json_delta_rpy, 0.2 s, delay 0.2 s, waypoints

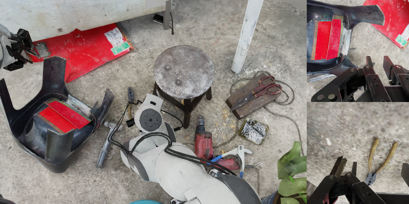R 509 121 97, 35 20 -91, -57 82 -4, 70. L 507 488 428, 31 -5 -95, 94 -16 31, 24. Camera 82 -26 1226, 41 9 -91, 22 -97 0

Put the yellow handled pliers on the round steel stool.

{"right": {"position": {"x": 30.1, "y": 29.5, "z": -20.0}, "rotation": {"roll": 0.9, "pitch": 0.0, "yaw": -5.0}, "grip": 0.80}, "left": {"position": {"x": -0.6, "y": -0.3, "z": 0.1}, "rotation": {"roll": -0.3, "pitch": 0.0, "yaw": -0.1}}}
